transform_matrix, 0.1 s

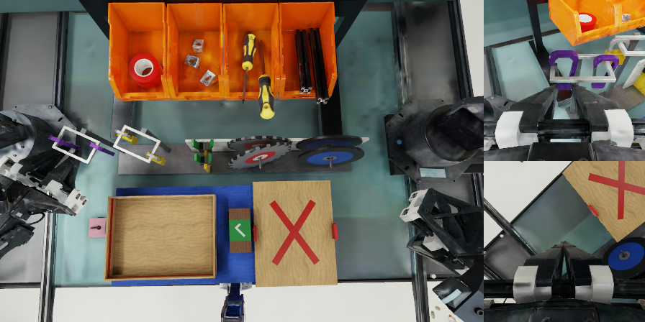R -210 -283 239, -19 17 -97, 66 75 0, 0. L -40 306 159, 85 -41 -33, -43 -90 2, 19. Camera -147 -6 682, 16 -2 -99, -2 -100 2
right matrix: -0.725 0.660 -0.194 -0.210 0.638 0.751 0.171 -0.283 0.259 0.001 -0.966 0.239; gripper: 0.000
left matrix: 0.311 -0.426 0.850 -0.040 -0.126 -0.904 -0.407 0.306 0.942 0.019 -0.335 0.159; gripper: 0.019

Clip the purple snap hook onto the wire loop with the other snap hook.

right matrix: -0.726 0.659 -0.196 -0.210 0.637 0.752 0.170 -0.283 0.259 -0.001 -0.966 0.239
left matrix: 0.317 -0.422 0.849 -0.035 -0.125 -0.906 -0.404 0.315 0.940 0.022 -0.340 0.156; gripper: 0.000
